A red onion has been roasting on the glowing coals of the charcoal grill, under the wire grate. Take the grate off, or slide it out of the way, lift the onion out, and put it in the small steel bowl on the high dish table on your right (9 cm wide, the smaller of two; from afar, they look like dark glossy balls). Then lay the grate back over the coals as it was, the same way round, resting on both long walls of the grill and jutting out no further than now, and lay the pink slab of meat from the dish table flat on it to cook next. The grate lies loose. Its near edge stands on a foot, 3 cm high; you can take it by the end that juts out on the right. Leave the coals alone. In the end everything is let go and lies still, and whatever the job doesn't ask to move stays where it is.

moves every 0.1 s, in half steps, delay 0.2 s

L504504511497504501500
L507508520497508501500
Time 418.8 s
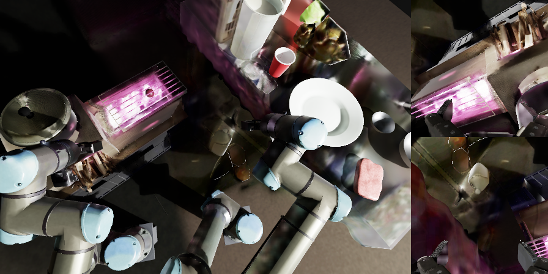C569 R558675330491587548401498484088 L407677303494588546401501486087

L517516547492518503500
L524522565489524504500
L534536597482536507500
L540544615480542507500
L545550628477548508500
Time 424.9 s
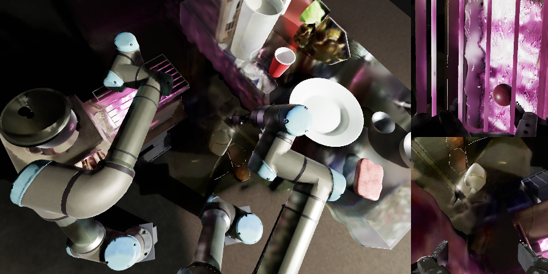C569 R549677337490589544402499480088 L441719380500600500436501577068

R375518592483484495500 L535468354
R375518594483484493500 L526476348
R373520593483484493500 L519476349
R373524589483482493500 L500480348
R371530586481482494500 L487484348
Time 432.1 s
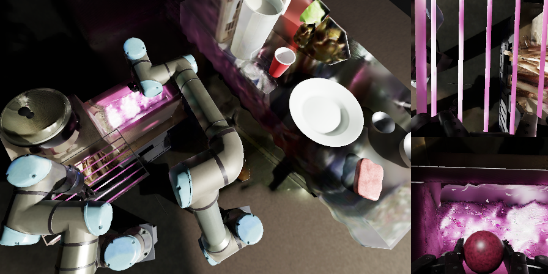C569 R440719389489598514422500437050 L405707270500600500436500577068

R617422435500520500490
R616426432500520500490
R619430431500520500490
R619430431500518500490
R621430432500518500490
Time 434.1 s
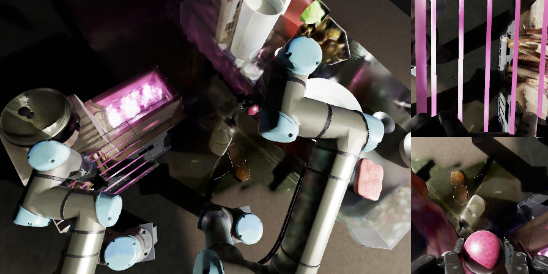C569 R551654332499599517400500493050 L415707282500600500436500577068

R648472479500518500490 L598498612
R649476483500518500490 L597498614
R653484489500518500490 L586502620
R653488494500518500490 L578504627
R655494499500516500490 L560510635
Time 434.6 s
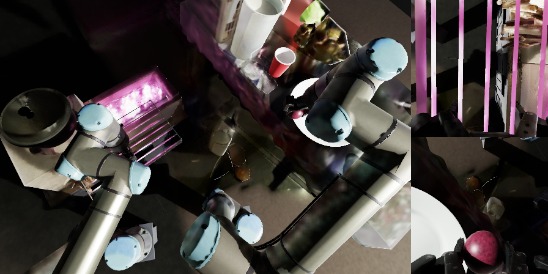C569 R585647326501599517400500508050 L437706308500600500436500577068

R654496501500516500490 L547512640
R655498504500516500490 L523516645
R653498503500518500490 L507518645
R655498504500518500490 L488522645
R653496503500518500490 L478524643
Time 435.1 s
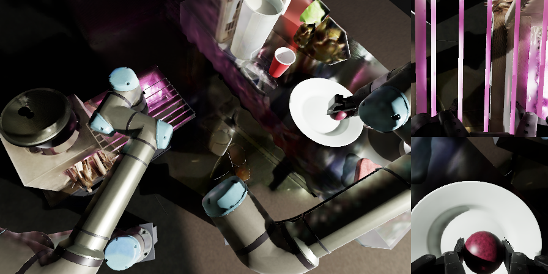C569 R620645326504599517402500521050 L448709340500600500436500577068

R654498505500516500490 L469526643
R653498503500516500490 L469528643
R653510505500516500490 L465550627
R647518507502516501490 L465570611
R622530509500510500490 L468582573
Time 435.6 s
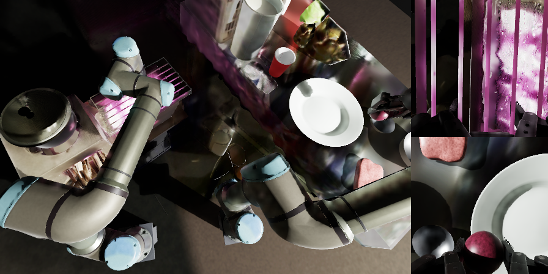C569 R656644326507598516406501534050 L442715373500600500436500577068

R601536509 L476580551
R565532506 L484560522
R544524504 L491544511
R518512503 L495518502
R508506501 L497510501
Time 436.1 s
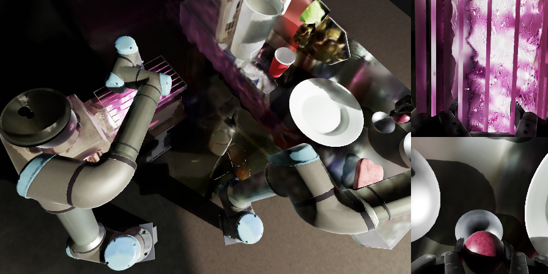C569 R679651328507598516408501540050 L437731387500600500436500577068

hold
hold
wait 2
R502514501
R501526503
R498548504
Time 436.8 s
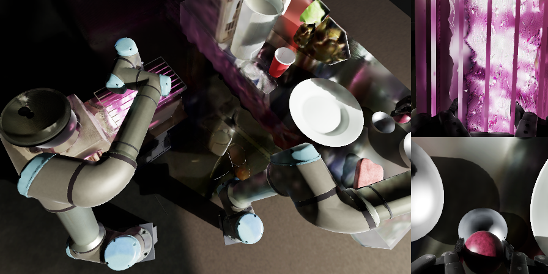C569 R681652328508598516408501540050 L436732387500600500436501577068

R496558505
R496558505
R498544506
R498532504
R500528504
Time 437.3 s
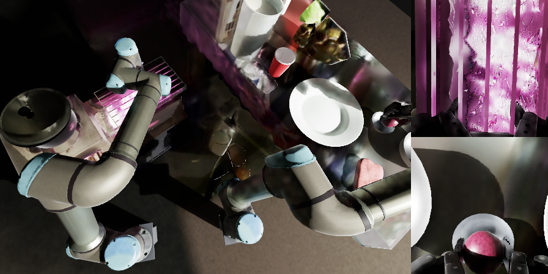C569 R681663329507598516408500540050 L436732387500600500436500577068

R499514502500500500514
R499504502500500500510
R497496501500500500510
R497496501500500500505
R498498499
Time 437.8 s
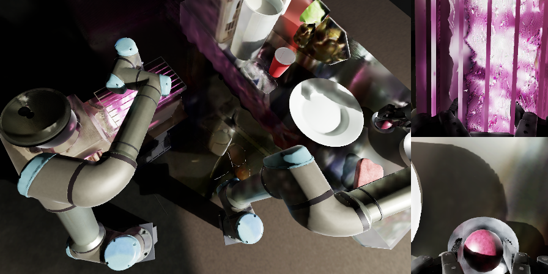C569 R681668330507599516408500540061 L436732387500600500436500577068

hold
hold
R500488500 L501508498
R500478500 L501516498
R499450497500500500527 L501528498
R497434492500500500527 L502534501
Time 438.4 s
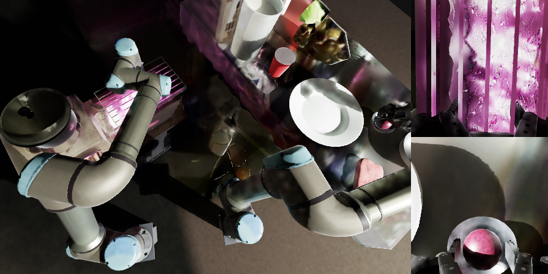C569 R680666330507598516408500540060 L436733387500600500436500577068

R486408468500500500526 L502532501
R474400445500500500513 L502524501
R454422409489500495500 L500516500
R442450386479500489500 L501516498
R432480369472500484500 L501510498
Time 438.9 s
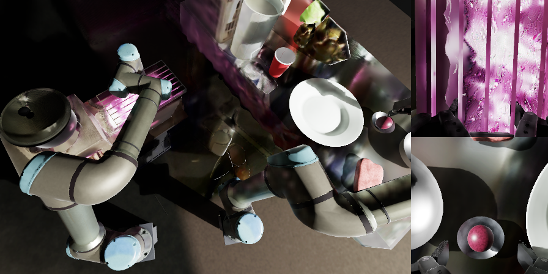C569 R677648323507599515408501540087 L436739387500600500436500577068

R433488367474500484500 L500504500
R435512372476500485500 L502498501499500502514
R439530378477500488500 L502498501499500502511
R452548405486500492500 L502496501500500500511
R465554430 L500498500500500500508
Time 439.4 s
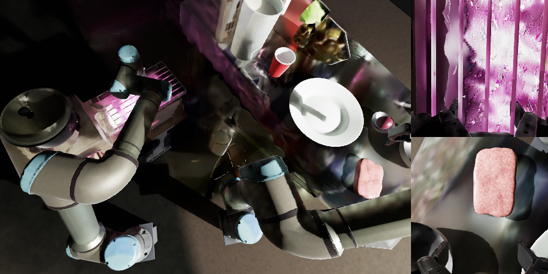C569 R662645294519598496409519538087 L436741387500600499436500577069

R482546462
R488534477
R495514491
R498506495
hold
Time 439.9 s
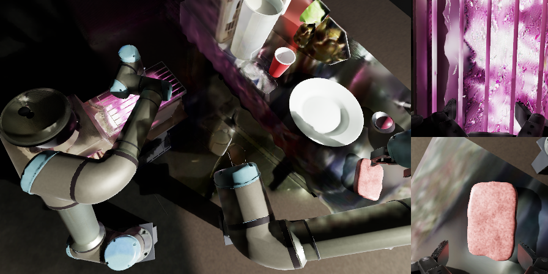C569 R656655281521597491410523537087 L436741387500600499436500577079

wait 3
R497512501 L500486500
R493524501500502500500 L500476500
R488544502 L500444500
R487554501500504500500 L500422500
R491554501 L491398470
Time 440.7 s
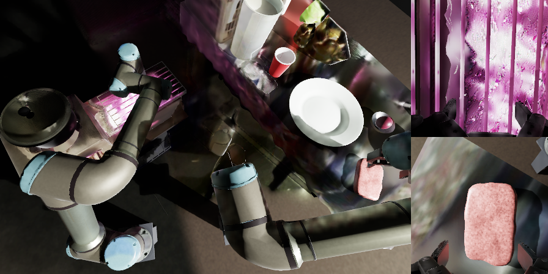C569 R655659281521597491410523538087 L436737387500600499436501577079

R496544500 L483398438
R505532498501500503500 L470420392
R511524496 L463450369
R513516495503500508500 L457466353
R508514497504500511500 L458466356
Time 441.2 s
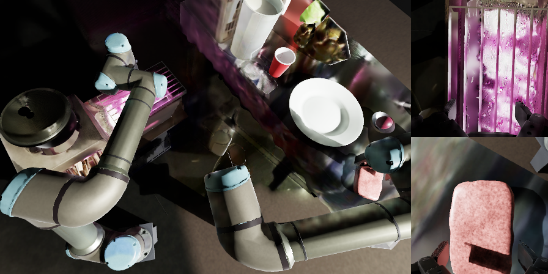C569 R654668281520598491410522539087 L433718374500600499436500577079

R505512498506500516500 L458468356
R503512499508500517500 L458470354
R503514499507500518500 L458470356
R500514500507500518500 L459470358
R502512501506500516500 L465474378
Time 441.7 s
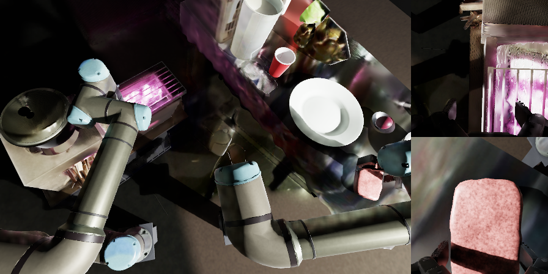C569 R655671280510599496409511540087 L423710340500600499436500577079

R502510501507500514500 L471480396
R503506499503500508500 L479488432
L486492452
L493498480
L498502490
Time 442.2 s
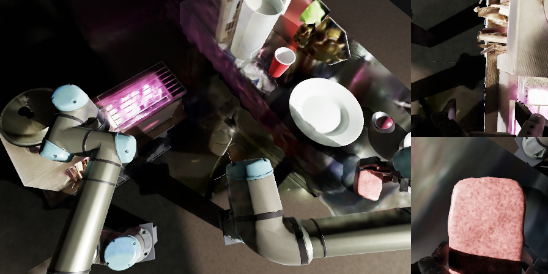C569 R655673280500600500408500540087 L417705317500600500436500577079

L498504499
L498504499
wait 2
R500496500500500500460
R500494500500500500460
R500494500500500500460
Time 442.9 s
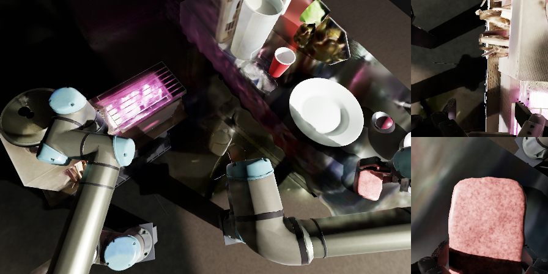C569 R656673280500600500408500540087 L416704315500600499436500577079

R500498500500500500460
R500498500500500500460
R500500500500500500460
hold
R500488500
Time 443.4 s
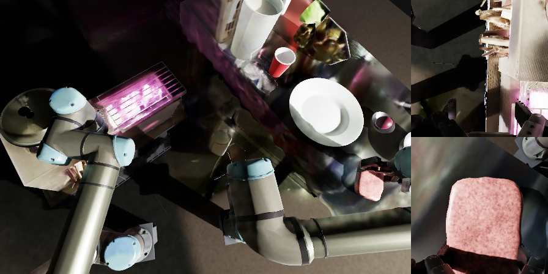C569 R656672280500600500408500540079 L416705315500600499436500577079

R500476500
R497444501
R497422501
R472396514500496500490
R448388525500494500490
R406418547500484500490
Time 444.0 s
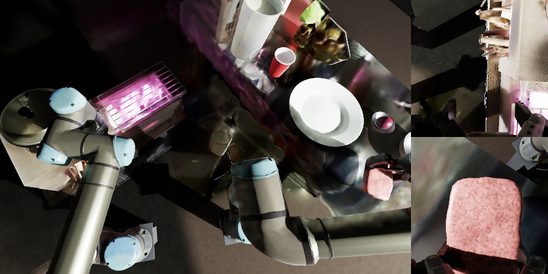C569 R655661281500600500408500540079 L416705315500600499436500577079

R381456558500478500490
R360490568500474500490
R360496568500476500490
R360502566500476500490
R360502566500476500490
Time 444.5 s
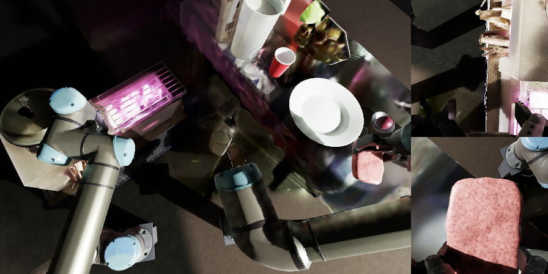C569 R631648292500600500403500526079 L416705315500600499436500577079

R359502565500476500490
R359502565500476500490
R359504565500474500490
R360506566500476500490
R360510566500476500490
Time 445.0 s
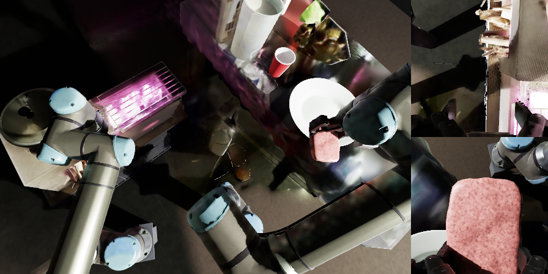C569 R599648308500600500400500507079 L416705315500600499436500577079

R360512566500476500490
R361518564500474500490
R363522565500476500490
R364528563500478500490
R364534563500482500490
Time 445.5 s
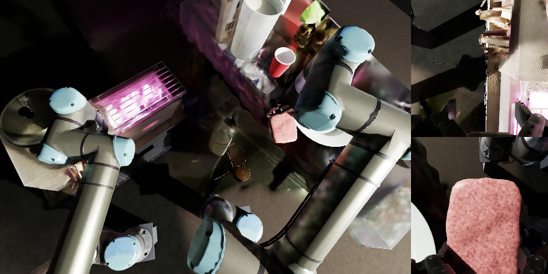C569 R566651323500600500401500487079 L416705315500600499436500577079

R362538563500482500490
R365542562500484500490
R365548560500484500490
R367550561500484500490
R366554558500484500490
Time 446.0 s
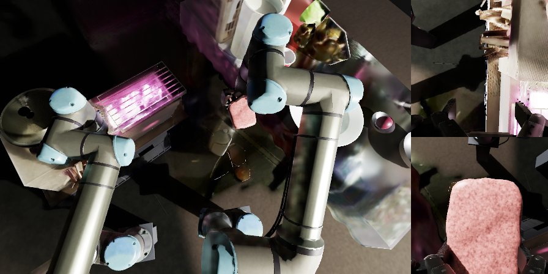C569 R535660338500600500404500472079 L416705315500600499436500577079

R368556559500484500490
R369558557500486500490
R368560559500486500490
R369560557500484500490
R369560557500484500490
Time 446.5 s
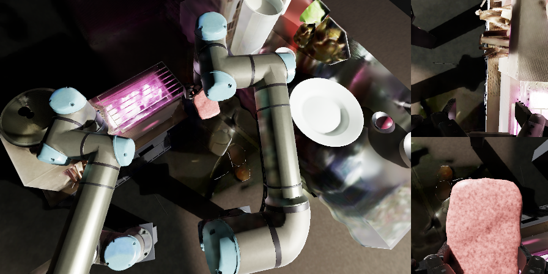C569 R504672351500600500408500461079 L416705315500600499436500577079

R369560557500484500490
R368560559500486500490
R369560557500484500490
R369560557500484500490
R369560557500484500490
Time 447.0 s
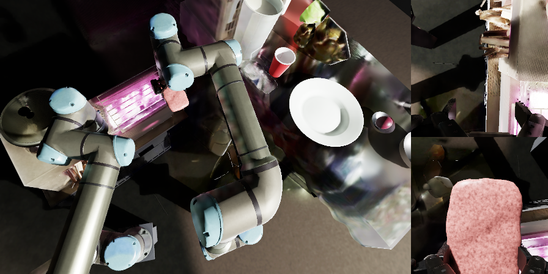C569 R474686364500600500414500450079 L416705315500600499436500577079

R369562557500486500490
R374572555500484500490
R379582553500484500490
R394598550500488500490
R404606546
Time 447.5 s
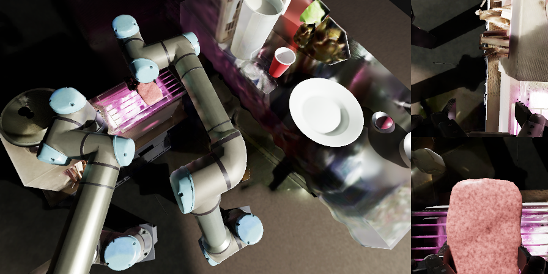C569 R444701377500600500421500439079 L416705315500600499436500577079

R431604534
R448592525
R471564516
R480546511
R491518505
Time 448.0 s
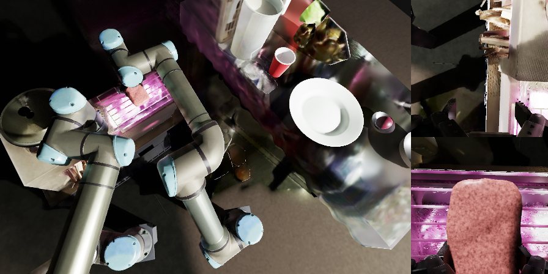C569 R426724386500600500423500436079 L416705315500600499436500577079

R495508502
hold
hold
hold
hold
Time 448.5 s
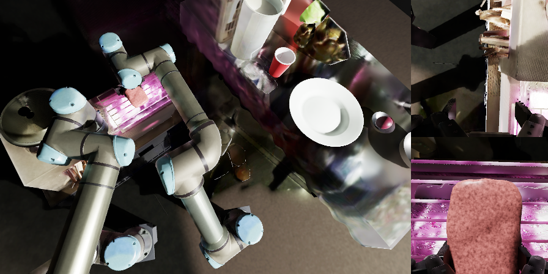C569 R425726387500600500423500436079 L416705315500600499436500577079

R500514500
R500526500
R501538498
R501536498
R501530498
R500520500
R502510501500500500514
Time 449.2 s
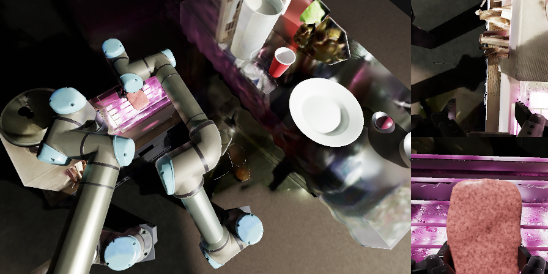C569 R425734387500600500423500436079 L416705315500600499436500577079

R503506499500500500509
R503504499500500500509
R502502501500500500505
R500488500
R500482500
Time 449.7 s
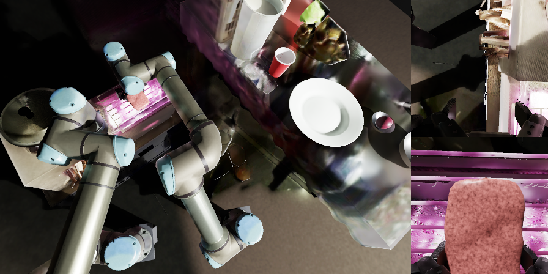C569 R425736387500600500423500436088 L416705315500600499436500577079

R500478500
R500472500
R500474500
R502478501
R499484502
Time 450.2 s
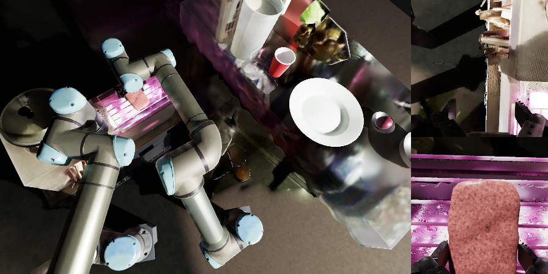C569 R425732387500600500423500436087 L416705315500600499436500577079

R500494500
hold
hold
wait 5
R500490500
R500480500
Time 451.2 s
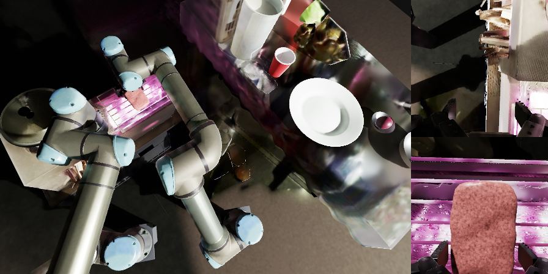C569 R425730387500600500423500436087 L416705315500600499436500577079

R503454497
R506436496
R523414488
R536400483
R543410477
R540424478
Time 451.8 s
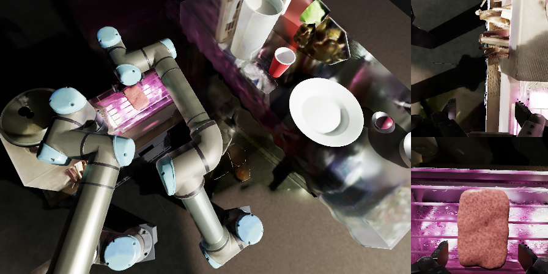C569 R428715385500600500423500436087 L416705315500600499436500577079

R529452482
R522468490
R509486495
R505492498
hold
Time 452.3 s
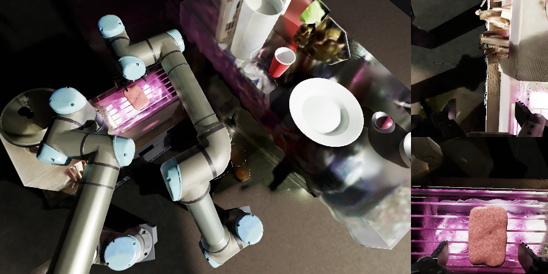C569 R434704382500600500423500436087 L416705315500600499436500577079

hold
hold
hold
hold
hold
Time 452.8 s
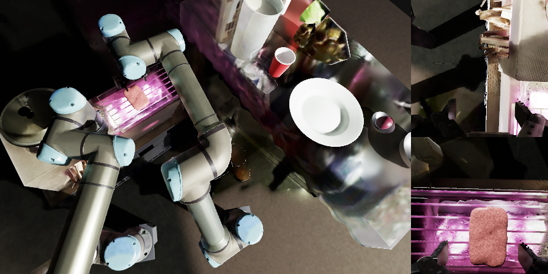C569 R435703381500600500423500436087 L416705315500600499436500577079

hold
hold
hold
hold
hold
